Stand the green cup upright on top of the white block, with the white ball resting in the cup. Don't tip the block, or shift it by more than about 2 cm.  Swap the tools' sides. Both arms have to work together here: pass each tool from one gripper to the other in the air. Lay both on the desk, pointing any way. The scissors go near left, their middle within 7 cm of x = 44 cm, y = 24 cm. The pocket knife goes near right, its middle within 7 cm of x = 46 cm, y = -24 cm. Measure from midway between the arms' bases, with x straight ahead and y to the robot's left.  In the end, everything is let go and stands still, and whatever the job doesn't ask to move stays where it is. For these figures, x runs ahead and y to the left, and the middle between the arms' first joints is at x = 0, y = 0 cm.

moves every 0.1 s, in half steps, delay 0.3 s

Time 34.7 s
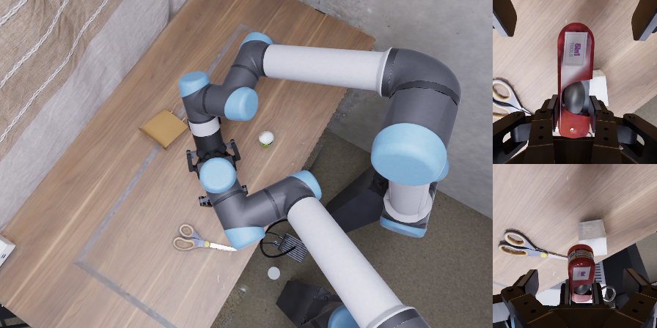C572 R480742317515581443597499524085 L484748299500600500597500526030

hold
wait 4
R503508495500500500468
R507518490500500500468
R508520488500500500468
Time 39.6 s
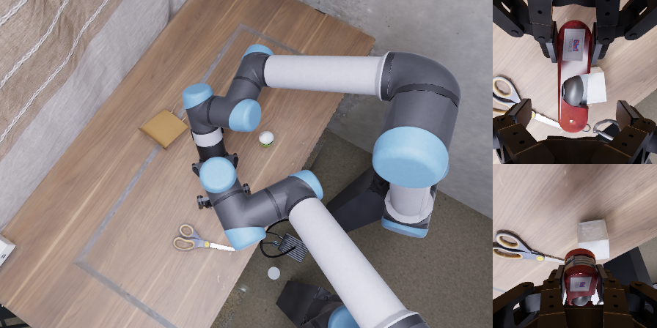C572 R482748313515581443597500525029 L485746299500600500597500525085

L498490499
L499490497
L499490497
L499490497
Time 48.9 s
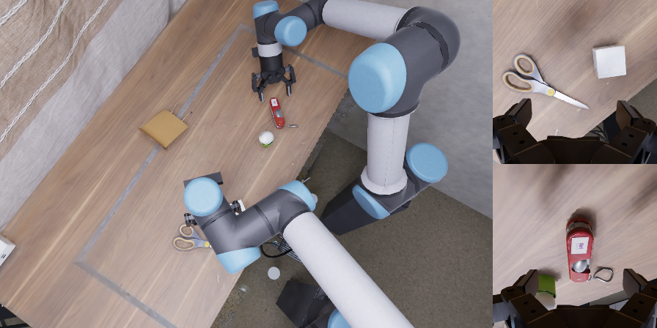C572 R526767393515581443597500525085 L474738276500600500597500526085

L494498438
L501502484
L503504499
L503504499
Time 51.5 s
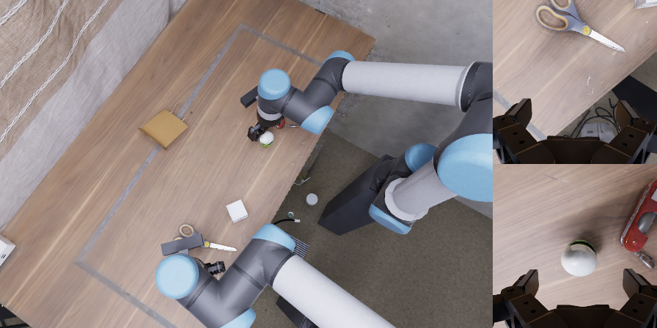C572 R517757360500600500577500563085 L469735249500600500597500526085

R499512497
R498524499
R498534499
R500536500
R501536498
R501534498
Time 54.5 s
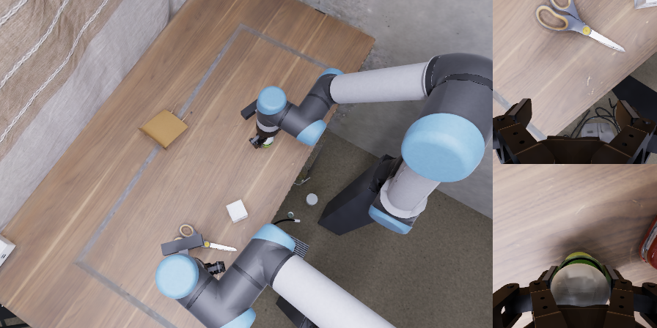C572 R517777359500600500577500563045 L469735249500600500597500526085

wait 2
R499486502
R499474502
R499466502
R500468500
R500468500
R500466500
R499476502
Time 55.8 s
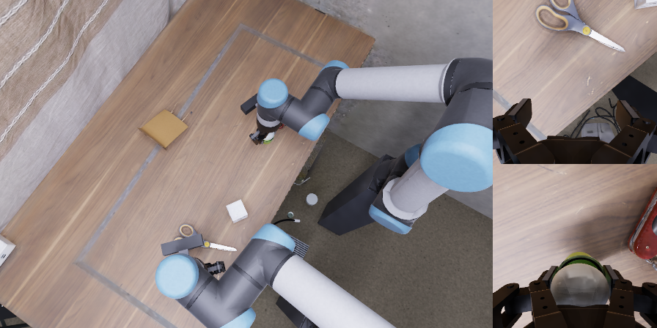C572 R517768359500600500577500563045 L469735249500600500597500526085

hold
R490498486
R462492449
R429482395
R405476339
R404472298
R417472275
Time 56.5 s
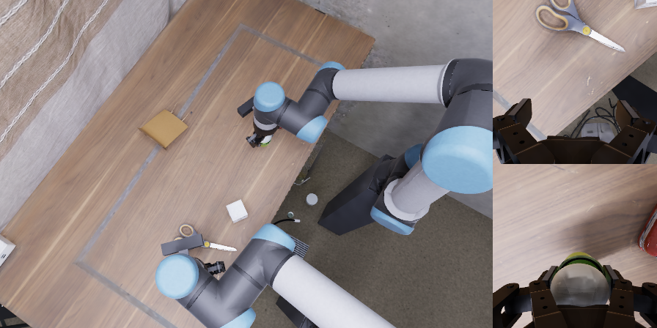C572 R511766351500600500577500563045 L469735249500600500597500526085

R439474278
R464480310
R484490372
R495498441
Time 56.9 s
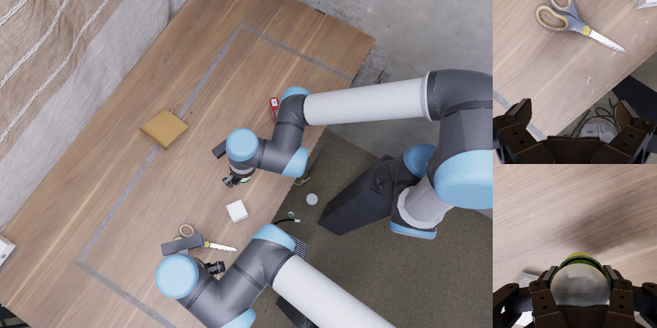C572 R495760312500600500577500563045 L469735249500600500597500526085

R500502486
hold
R500504500
hold
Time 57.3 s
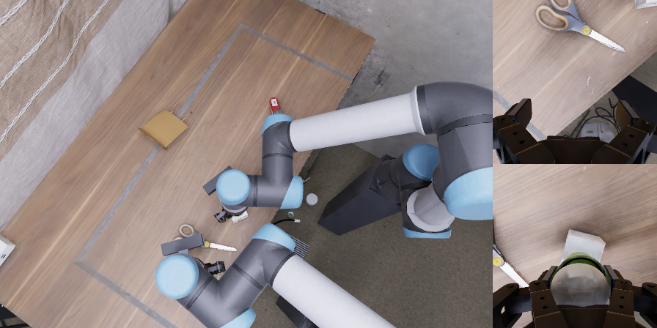C572 R493758296500600500577500563045 L469735249500600500597500526085

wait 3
R500510507
R498516513
R499522512
R499522504
R502522501
R502518501
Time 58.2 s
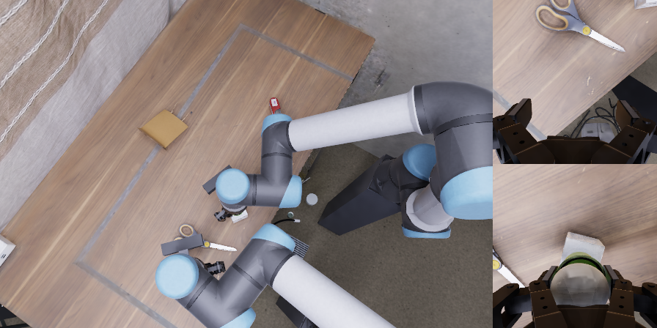C572 R492760298500600500577500563045 L469735249500600500597500526085

R502514501
R502510501
R502508501
R503506499
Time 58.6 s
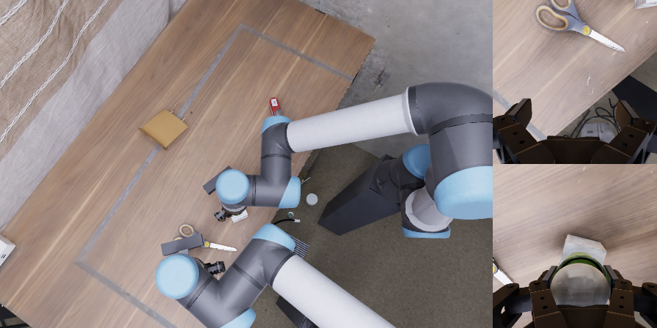C572 R492763298500600500577500563045 L469735249500600500597500526085

R503506499500500500523
R504504501500500500523
R502504501500500500523
R502502501500500500517
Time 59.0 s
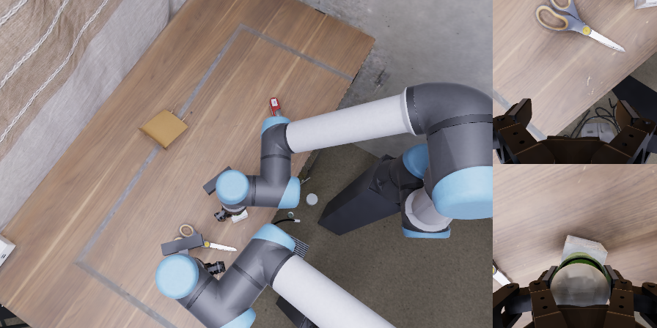C572 R492764298500600500577500563045 L469735249500600500597500526085

R502502501500500500505
hold
hold
hold
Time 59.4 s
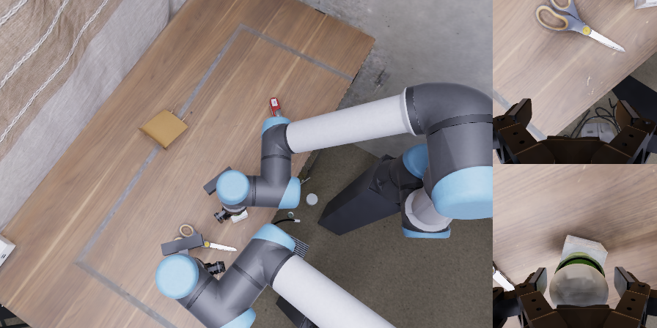C572 R493764298500600500577500564068 L469735249500600500597500526085

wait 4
R500486500500500500508
R500476500500500500508
R500466500500500500508
R498466499
R497464501
R497464501
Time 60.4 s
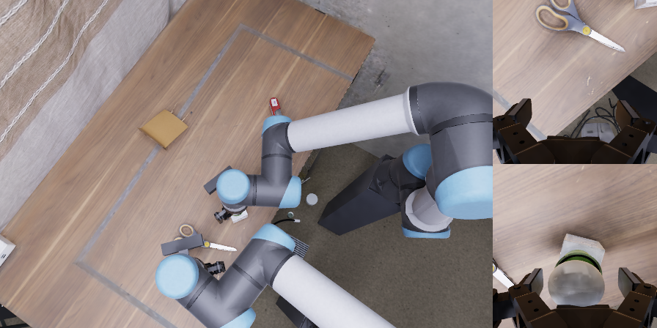C572 R493761298500600500577500564076 L469735249500600500597500526085

R497468501
R497468501500500500509
R496466499500500500509
R496462499500500500508
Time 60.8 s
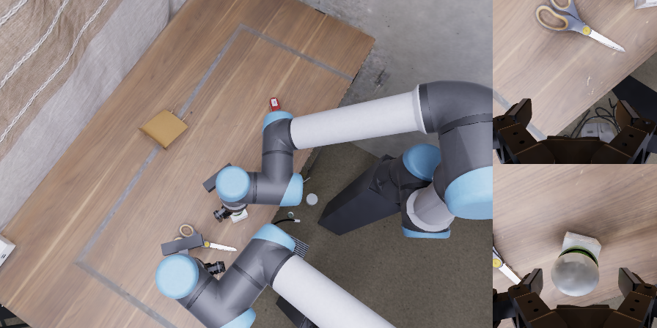C572 R493755298500600500577500563076 L469735249500600500597500526085

R498462499
R498464499
R498464499
R496468499
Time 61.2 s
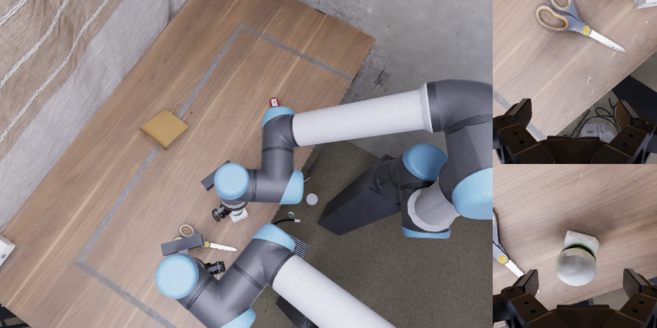C572 R493750298501600500577499563085 L469735249500600500597500526085

R498478499
R498490499
R498496499
R498496499
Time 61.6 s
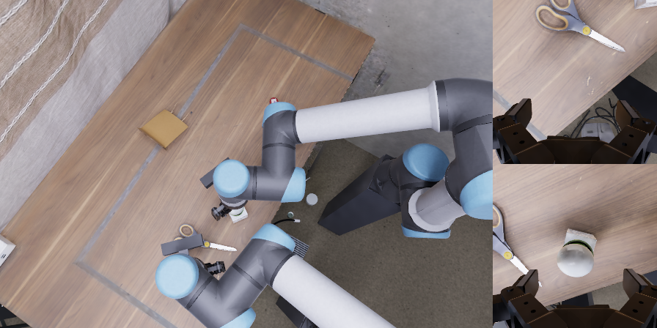C572 R493745298501600500577499563085 L469735249500600500597500526085

hold
hold
hold
hold
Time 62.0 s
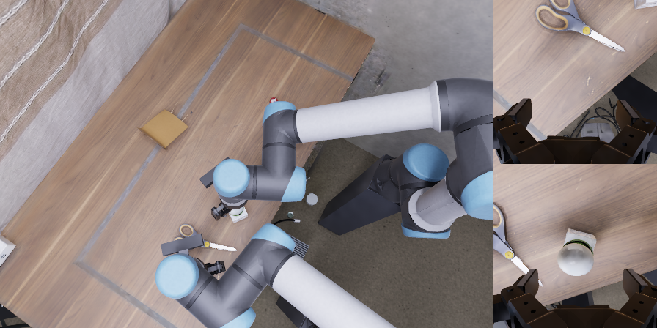C572 R493744298501600500577499563085 L469735249500600500597500526085

hold
hold
hold
hold
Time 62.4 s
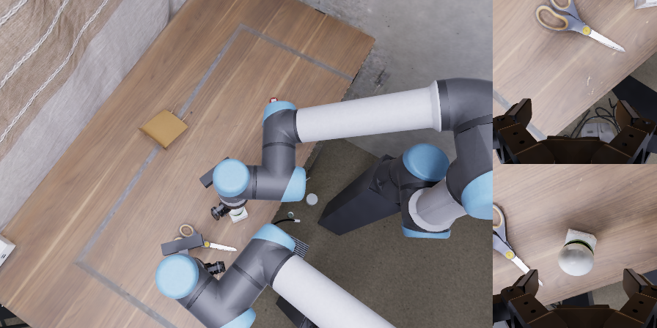C572 R493744298501600500577500563085 L469735249500600500597500526085

hold
hold
hold
hold
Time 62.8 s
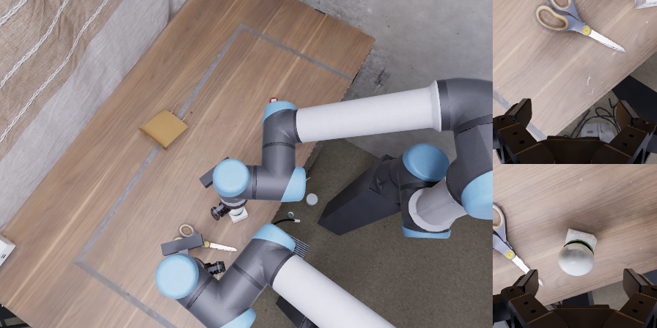C572 R493744298501600500577500563085 L469735249500600500597500526085

done
